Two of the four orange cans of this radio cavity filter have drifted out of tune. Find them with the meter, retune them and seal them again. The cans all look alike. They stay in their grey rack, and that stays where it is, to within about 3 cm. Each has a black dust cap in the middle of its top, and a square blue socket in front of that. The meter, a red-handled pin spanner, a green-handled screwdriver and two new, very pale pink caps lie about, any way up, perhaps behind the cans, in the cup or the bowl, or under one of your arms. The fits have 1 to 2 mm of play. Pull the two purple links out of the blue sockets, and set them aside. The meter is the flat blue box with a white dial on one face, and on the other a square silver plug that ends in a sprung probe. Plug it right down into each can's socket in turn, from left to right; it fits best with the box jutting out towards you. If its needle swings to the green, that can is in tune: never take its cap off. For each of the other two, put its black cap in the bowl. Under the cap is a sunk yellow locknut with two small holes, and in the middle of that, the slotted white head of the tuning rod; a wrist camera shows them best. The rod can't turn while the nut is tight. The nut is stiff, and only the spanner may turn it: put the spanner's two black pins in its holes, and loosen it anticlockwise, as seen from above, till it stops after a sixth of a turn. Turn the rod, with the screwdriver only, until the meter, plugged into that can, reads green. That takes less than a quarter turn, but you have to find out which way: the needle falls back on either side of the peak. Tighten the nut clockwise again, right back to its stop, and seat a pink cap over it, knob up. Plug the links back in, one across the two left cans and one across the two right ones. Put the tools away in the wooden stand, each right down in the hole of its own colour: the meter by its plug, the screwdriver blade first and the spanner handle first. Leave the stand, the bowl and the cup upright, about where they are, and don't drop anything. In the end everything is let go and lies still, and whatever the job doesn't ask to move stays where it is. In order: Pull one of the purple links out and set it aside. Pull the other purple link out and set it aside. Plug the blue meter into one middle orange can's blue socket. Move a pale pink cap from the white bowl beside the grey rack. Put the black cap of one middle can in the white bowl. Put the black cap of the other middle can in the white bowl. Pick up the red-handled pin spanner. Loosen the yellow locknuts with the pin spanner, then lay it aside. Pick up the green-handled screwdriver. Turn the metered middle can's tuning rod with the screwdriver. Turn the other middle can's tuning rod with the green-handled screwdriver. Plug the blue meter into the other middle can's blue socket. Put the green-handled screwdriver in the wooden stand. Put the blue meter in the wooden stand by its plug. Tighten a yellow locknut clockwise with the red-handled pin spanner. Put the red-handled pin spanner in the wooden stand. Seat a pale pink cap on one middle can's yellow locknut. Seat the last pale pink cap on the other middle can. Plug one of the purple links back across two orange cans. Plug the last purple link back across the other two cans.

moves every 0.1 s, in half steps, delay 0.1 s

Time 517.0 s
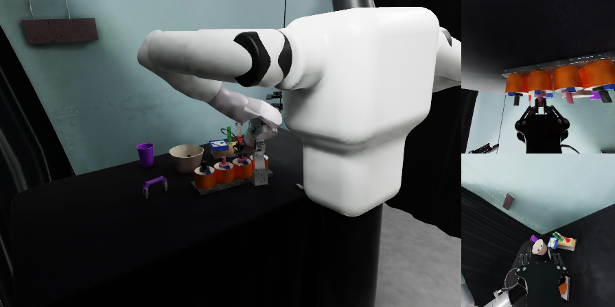C522 R538567539408516535535572559049e668530482 L513607507480566573403499474014e466514435

L498506499
L500504500
hold
Le496508495
Le496508495
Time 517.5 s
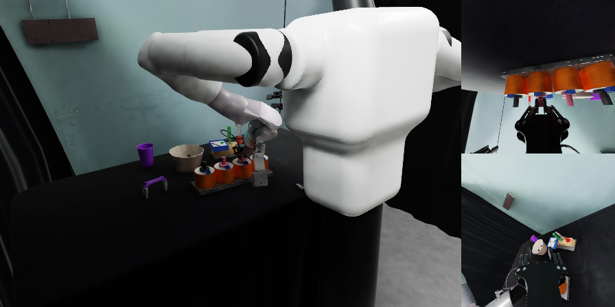C522 R538567539408516535535572559049e668530482 L513608507480566573403499474014e466515435

hold
hold
hold
L498502499500500500516
L500502500500500500516
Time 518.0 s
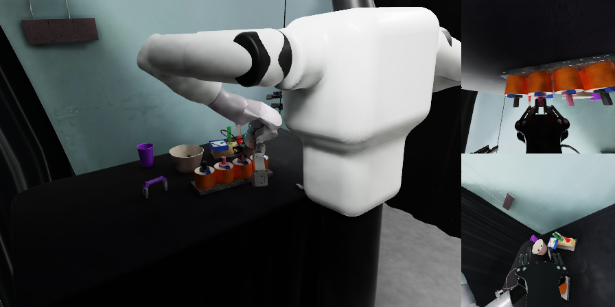C522 R538567539408516535535572559049e668530482 L513608507480566573404500474014e466516435

L500502500500500500513
hold
hold
hold
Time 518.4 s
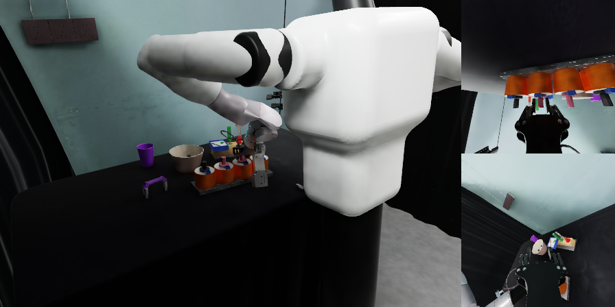C522 R538567539408516535535572559049e668530482 L513608507480566573404499474028e466515434

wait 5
L505488487
L506476474
L503462463500504500500
L494454459497508501500
L464464464492514503500
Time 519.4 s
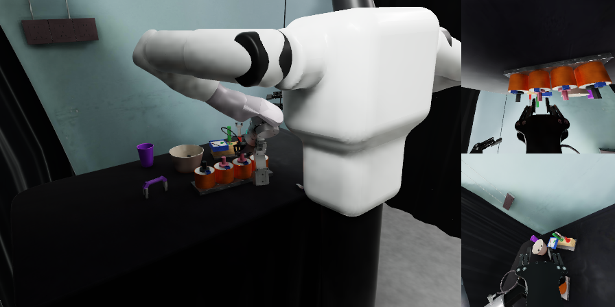C522 R538567539408516535535572559049e668530482 L513603501481566572403499475028e463512431

L442474473489520504500
L429478480491518504500e442464406
L429482480491520504500e447478397
L429488477489522504500
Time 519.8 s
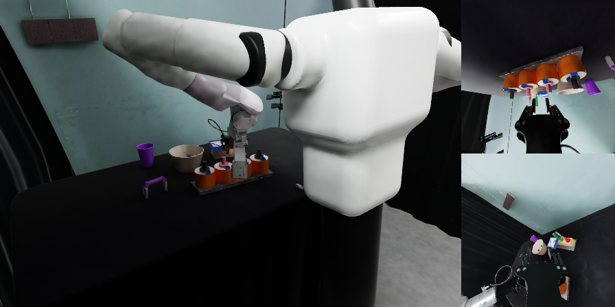C522 R538567539408516535535572559049e668530482 L503599495490571569401495491028e454503417

L429486480489518504500
L429488482492518503500e474494406
L426490483494522504500e477510401
L428496479492518503500
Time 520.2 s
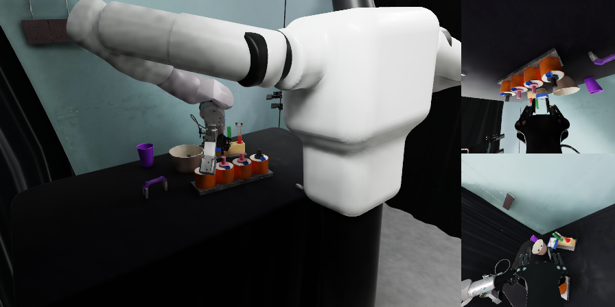C522 R538567539408516535535572559049e668530482 L489597490502577564401493512028e447499397

L430494483492518503500
L426496483492520503500e494512436
L426498483492518503500e494524441
L430502483493518501500
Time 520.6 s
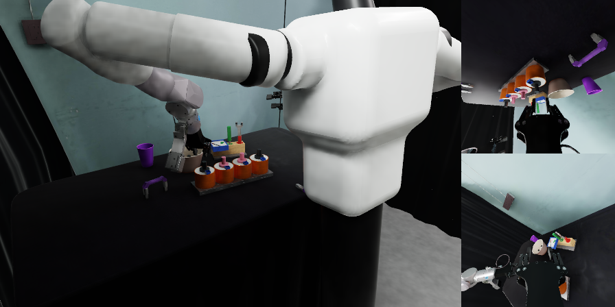C522 R538567539408516535535572559049e668530482 L477597486510581558404492526028e446500385

L431504481493522501500
L429504482495520502500e499514475
L429506482495520502500e499522479
L432512479494522499500
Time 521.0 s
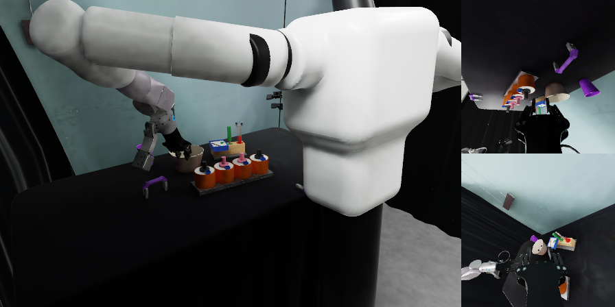C522 R538567539408516535535572559049e668530482 L464598482519584551410493543028e446502379

L433512482496522500500
L431516481495522502500
L433518482494522499500e498522517
L433520482494522499500e496528521
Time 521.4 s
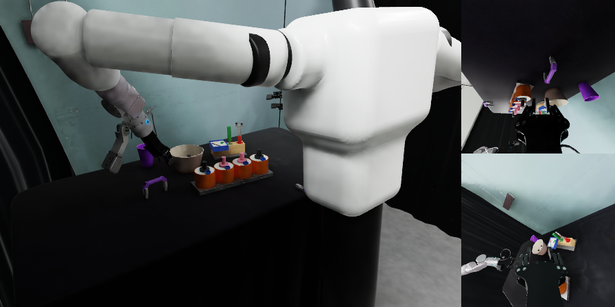C522 R538567539408516535535572559049e668530482 L449601476528586542420496560028e445504381

L463512493498510499500
L475518496498510499500
L475524496498514499500
L469528495497512501500
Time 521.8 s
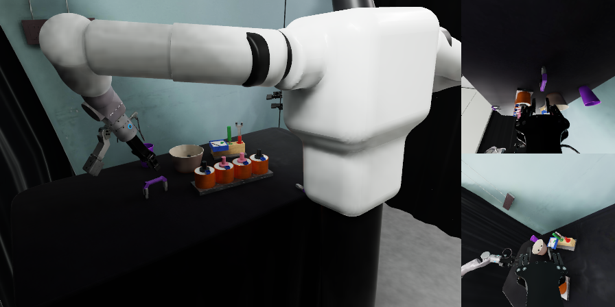C522 R538567539408516535535572559049e668530482 L443604475533586539426498567028e445507384

L479524494497510501500
L484520496498508499500
L496516500
L504516505
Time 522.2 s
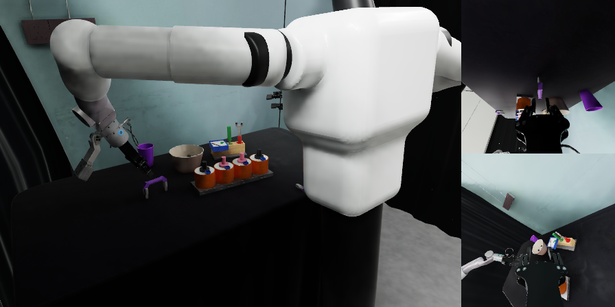C522 R538567539408516535535572559049e668530482 L438608474535587536430499571028e445510389

L508514506
L507512508
L507512508
L507512508
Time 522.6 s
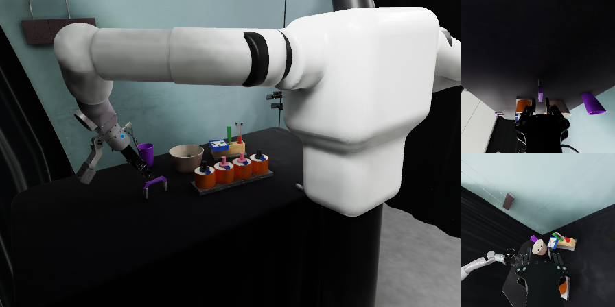C522 R538567539408516535535572559049e668530482 L439611474535587535430499571028e445511391

L505506507
L504500506
L502498505
L503498504
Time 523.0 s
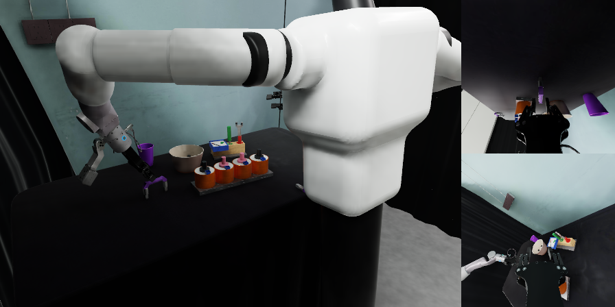C522 R538567539408516535535572559049e668530482 L440612475535587535430499572028e445512392

L503498504
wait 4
L506510505500504500500
L509518509
L508522506499504502500
L503518504
L503516504
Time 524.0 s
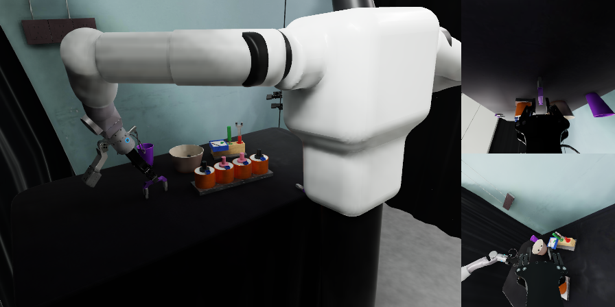C522 R538567539408516535535572559049e668530482 L442615477536587535432499574028e446513394

L503514504500502500500
L503514504
L503514504
L502512501
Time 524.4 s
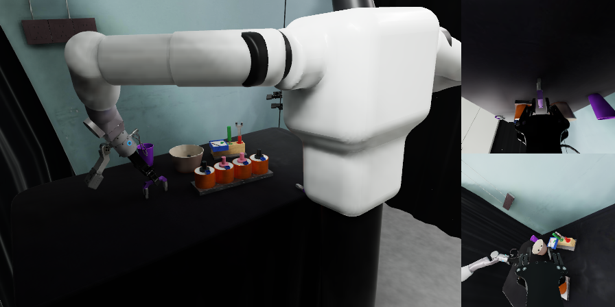C522 R538567539408516535535572559049e668530482 L443618478536587534433498575028e446515396

L500506500
hold
L496500498500500500471
L496500498500500500471
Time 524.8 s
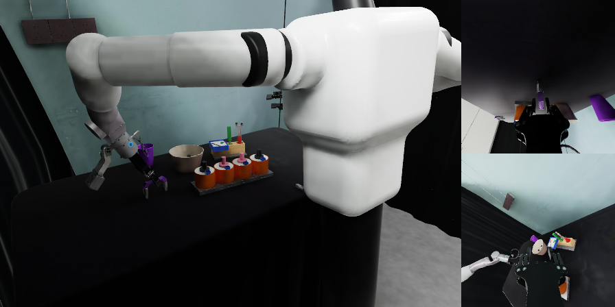C522 R538567539408516535535572559049e668530482 L443618478536587534433498575022e446515397

L499502497500500500484
L501502498500500500489
L501500498500500500489
L501500498500500500489
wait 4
L500480500
L500460500
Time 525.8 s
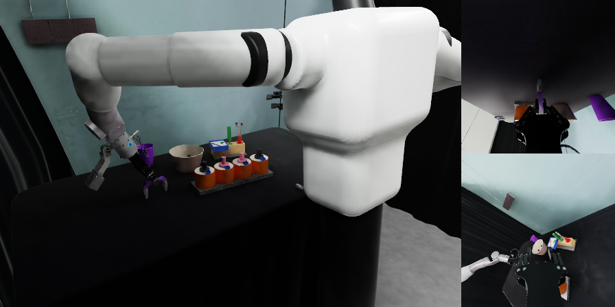C522 R538567539408516535535572559049e668530482 L443618478536587534433498575012e446514396

L505432503
L515416505500502500490
L543410513500506500490
L565412517502510501490
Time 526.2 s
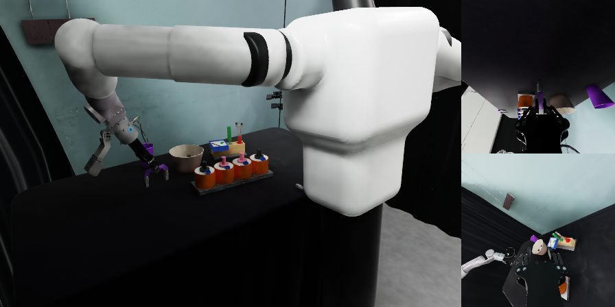C522 R538567539408516535535572559049e668530482 L446605478537587533434499575012e446508392

L587422519503514499490
L593430520503514499490
L587452519502514501490
L576470518502512501490
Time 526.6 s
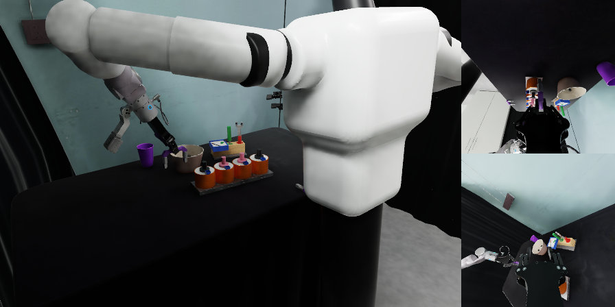C522 R538567539408516535535572559049e668530482 L464591482540587530442499581012e446501390

L572480517500510500490
L545486509500508500490
L546494510500508500490
L561502513500508500490
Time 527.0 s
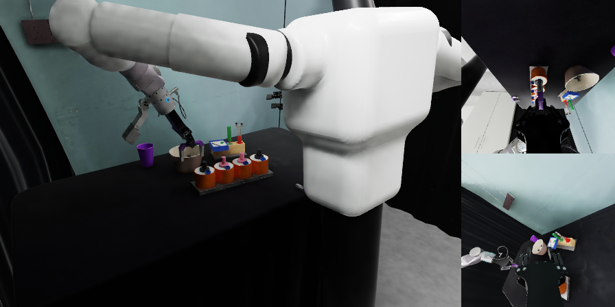C522 R538567539408516535535572559049e668530482 L474588483541587527446499584012e447499393

L575504516501512498490
L547504508500508500490
L535514506500506500490
L535522506
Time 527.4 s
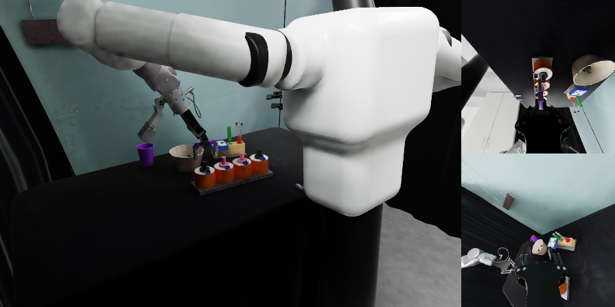C522 R538567539408516535535572559049e668530482 L485589486542587525451499587012e447499397

L538524506500504500490
L529518504500504500490
L523514503498504499490
L519512503
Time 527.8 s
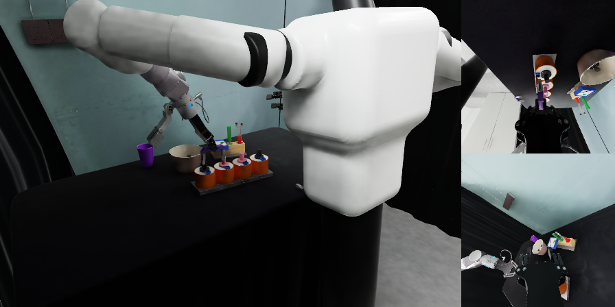C522 R538567539408516535535572559049e668530482 L492594486543587524454499589012e448501401

L513508505
L506510505
L503512504500502500490
L501514503
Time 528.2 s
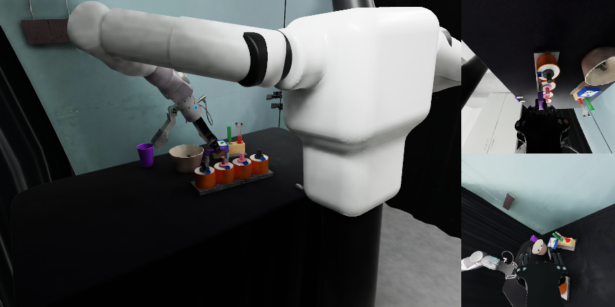C522 R538567539408516535535572559049e668530482 L494596487544587523454499589012e448502403

L499514502
L499510502
L499504502
hold
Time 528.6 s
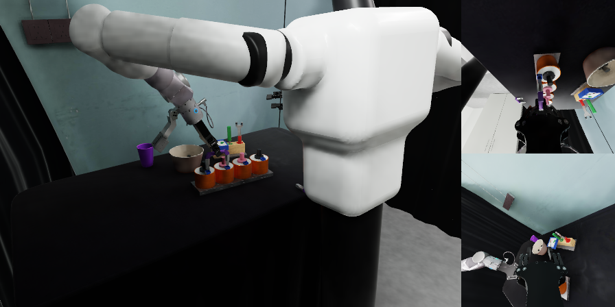C522 R538567539408516535535572559049e668530482 L494598487544587523455499589012e448503403

hold
L499502502501498498490
L501504503
L499508502
L499510502
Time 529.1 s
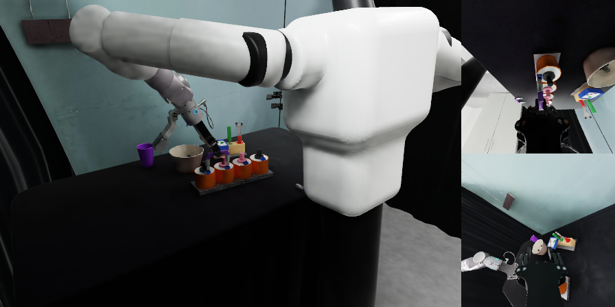C522 R538567539408516535535572559049e668530482 L494599487544587523454499589012e448503404

L499514502
L500516500
L500512500
L500512500
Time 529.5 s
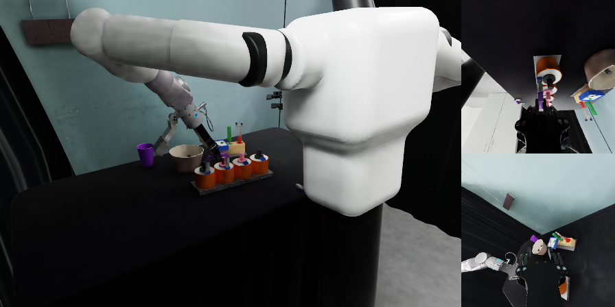C522 R538567539408516535535572559049e668530482 L494601487544587524454499589012e448505404

L500514500
L500512500
L500510500
L500508500
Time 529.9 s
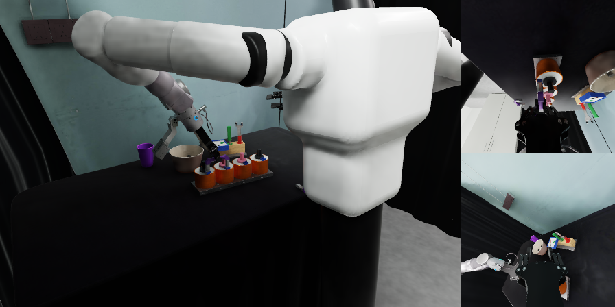C522 R538567539408516535535572559049e668530482 L494603487544587524454499589012e448505405

L500506500
hold
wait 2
L500502500500500500516
L500502500500500500516
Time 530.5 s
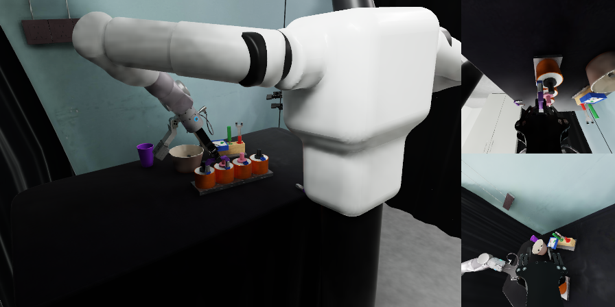C522 R538567539408516535535572559049e668530482 L494604487544587524454499589013e448506405

L500500500500500500513
hold
hold
hold
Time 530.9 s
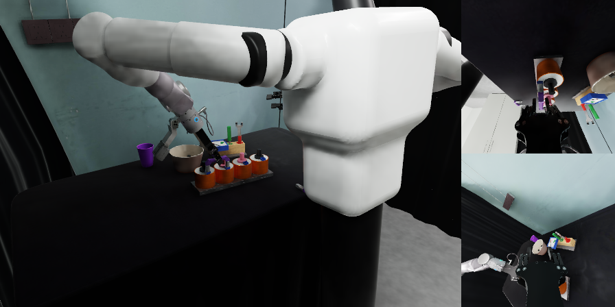C522 R538567539408516535535572559049e668530482 L494604487544587524454499589026e448506405

hold
R509510491505494496479 L496484500
R519522480510488489479 L492468498
R531538471515482483487 L480454487502498501500
R537544463518478478500 L468448479506496501500
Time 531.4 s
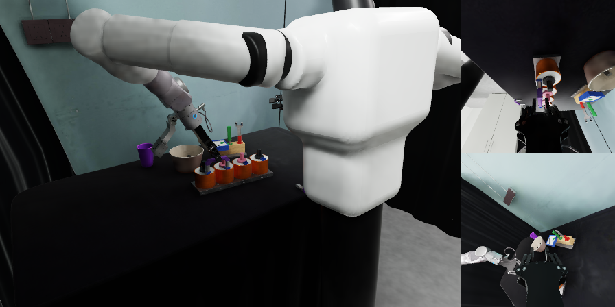C522 R540569536407519530535567565030e669527481 L492600486544587524454499589026e448504402

R535544466517480480500 L451460473510494503500
R531536471514482485500 L442476464510492503500
R526532475512484486500 L443484462511492501500
R528532476514484487500 L443484462513492502500
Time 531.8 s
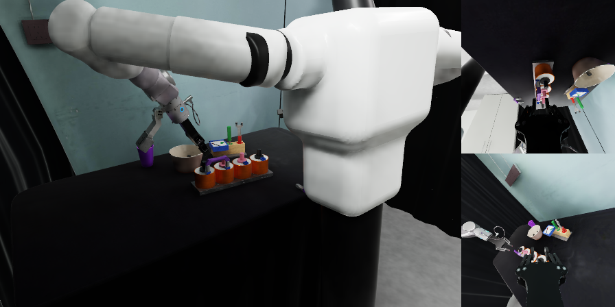C522 R547577529406528519532554578030e670520481 L482593481541585532450492586026e446502389

R527532473513482488500 L444484460513490502500
R527532473511482488500 L445482463511490501500
R532536469514478487500 L455486470509494500500
R537542463519474485500 L463488475508496502500
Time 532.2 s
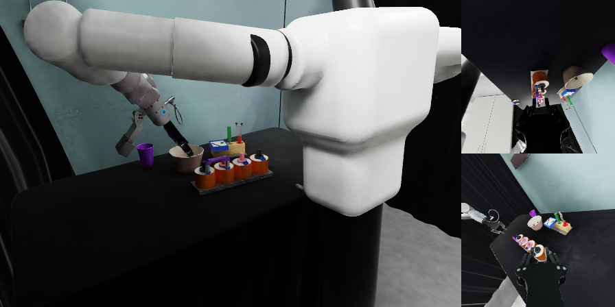C522 R552583523407534509524543587030e671517480 L470590474537583541446484582026e446503375

R541546463519474485500 L483494485
R540546462518472487500 L498498495
R540546462518472487500 L503498499
R540544462517472488500 L503500499
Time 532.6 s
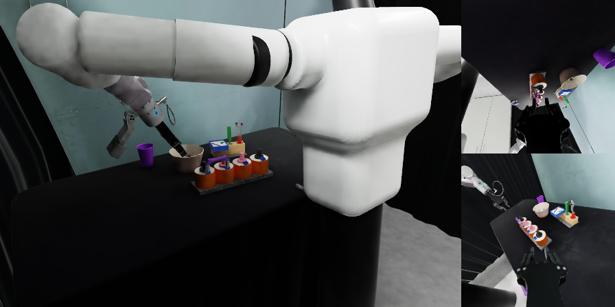C522 R560592514410543495509528596030e671514480 L467589472536582544444481581026e447504369

R540544462516470490500
R540544462516468490500
R538544461515468492500
R536544460514468494500
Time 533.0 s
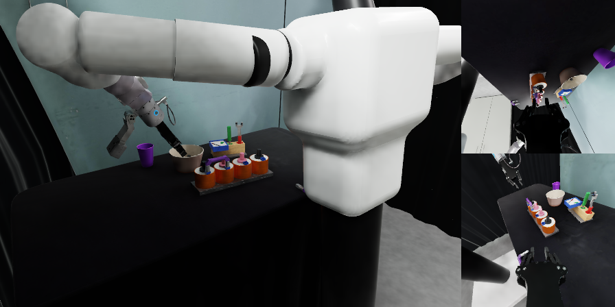C522 R568601506416552481487515598030e671515480 L467589472536582544444481581026e447504369

R539544459514468494500
R539544459513468496500
R536544460513468497500
R532540463511470496500
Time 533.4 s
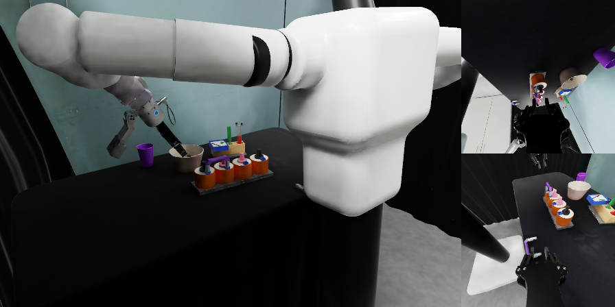C522 R577611496426558466461504592030e671518480 L467589472536582544444481581026e447504369

R519526476505482498500
R508522479504486500500
R506526479504484500500
R502524479504488500500
